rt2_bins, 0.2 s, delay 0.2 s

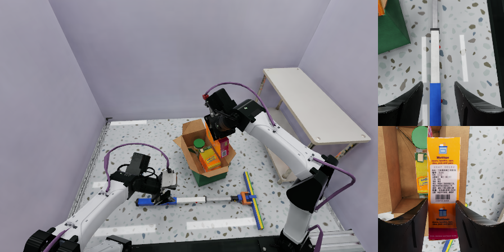R 372 -81 263, 60 8 -80, 31 -94 14, 37. L 189 118 121, -1 -85 -53, -100 2 -1, 47. Camera -89 68 812, 68 -4 -73, -6 -100 0

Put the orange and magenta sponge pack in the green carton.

0 123 135 127 136 128 129 167 128 128 128 128 128 128 115
